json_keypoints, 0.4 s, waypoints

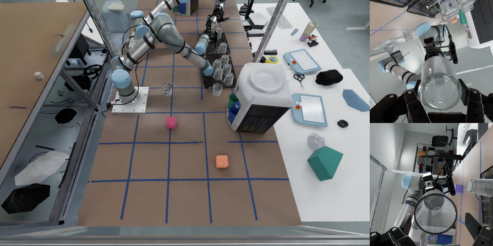R 634 207 231, 34 94 0, 12 -5 -99, 87. L 659 274 237, -33 -94 -1, 87 -31 38, 61. Camera 432 -1123 1004, -2 48 -88, 100 0 -2
{"right": {"points": [594.0, 93.6, 231.8, 627.6, 209.1, 284.6, 640.9, 204.1, 178.3]}, "left": {"points": [699.0, 386.9, 238.2, 694.6, 261.1, 252.5, 623.9, 286.2, 222.1]}}

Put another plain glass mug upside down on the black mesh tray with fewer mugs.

{"right": {"points": [570.2, 50.2, 259.5, 602.2, 176.3, 278.6, 616.8, 142.0, 177.7]}, "left": {"points": [705.8, 374.1, 260.4, 686.9, 264.2, 211.7, 655.2, 284.6, 195.3]}}
